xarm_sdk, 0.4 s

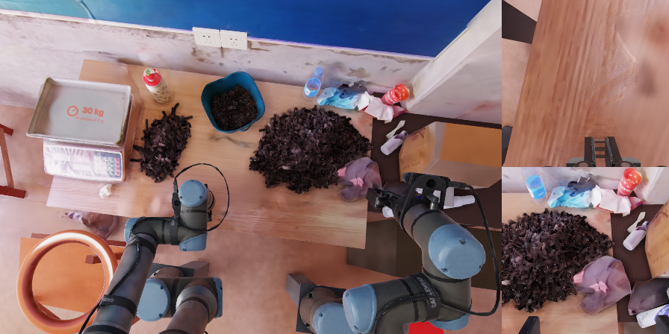R 372 -329 425, 49 -1 -87, -1 -100 0, 87. L 308 171 35, -1 0 -100, 96 28 -1, 11. Camera 210 3 1254, 21 3 -98, 13 -99 0
right.set_servo_cartesian([372.3, -329.2, 424.7, 179.7, -29.2, -0.2])
right.set_gripper_position(848)
left.set_servo_cartesian([307.8, 170.6, 34.6, -179.6, 0.0, 106.0])
left.set_gripper_position(110)

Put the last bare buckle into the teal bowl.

right.set_gripper_position(849)
left.set_servo_cartesian([308.7, 170.7, 79.8, -179.7, 0.0, 106.0])
left.set_gripper_position(4)
